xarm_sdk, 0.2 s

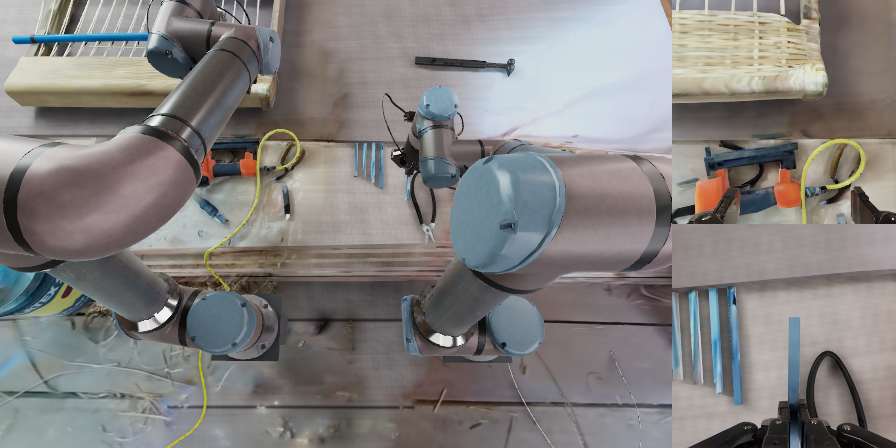R 430 -146 91, 3 0 -100, -12 -99 0, 9. L 569 331 250, 2 0 -100, -4 -100 -1, 87. Camera -35 57 999, 32 1 -95, 1 -100 0
right.set_servo_cartesian([430.3, -145.5, 91.2, -179.9, -1.5, -7.0])
right.set_gripper_position(88)
left.set_servo_cartesian([568.9, 330.6, 250.0, -179.7, -1.3, -2.3])
left.set_gripper_position(842)

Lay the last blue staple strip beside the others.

right.set_servo_cartesian([437.9, -104.2, 66.7, -179.9, -1.5, -1.9])
right.set_gripper_position(0)
left.set_servo_cartesian([569.0, 330.7, 250.0, -179.7, -1.3, -2.4])
left.set_gripper_position(847)
